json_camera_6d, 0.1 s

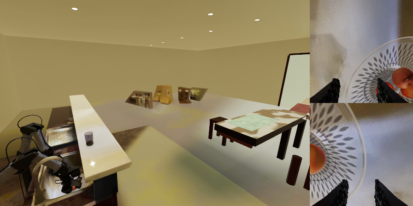R -677 705 1170, -7 90 42, 28 42 -86, 30. L -842 644 1321, 27 87 41, 89 -39 24, 41. Camera 848, 0 -97 -24
{"right": {"position": [-0.677, 0.705, 1.170], "rotation": [0.958, -0.060, 0.279, 0.278, 0.423, -0.862], "gripper": 0.030}, "left": {"position": [-0.842, 0.644, 1.321], "rotation": [-0.369, -0.296, 0.881, 0.889, -0.388, 0.242], "gripper": 0.041}}

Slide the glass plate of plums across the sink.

{"right": {"position": [-0.667, 0.719, 1.185], "rotation": [0.931, -0.100, 0.351, 0.349, 0.525, -0.777], "gripper": 0.035}, "left": {"position": [-0.842, 0.644, 1.321], "rotation": [-0.369, -0.295, 0.881, 0.889, -0.389, 0.242], "gripper": 0.041}}
